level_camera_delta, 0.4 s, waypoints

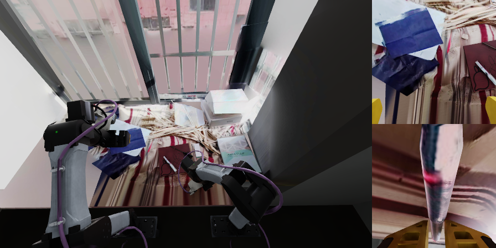R 109 808 260, 37 91 19, -46 0 89, 10. L -307 501 328, -1 87 50, 100 1 0, 93. Camera 821, -2 78 63, 100 2 0

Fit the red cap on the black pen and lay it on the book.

R505464501510513508493 L500500500
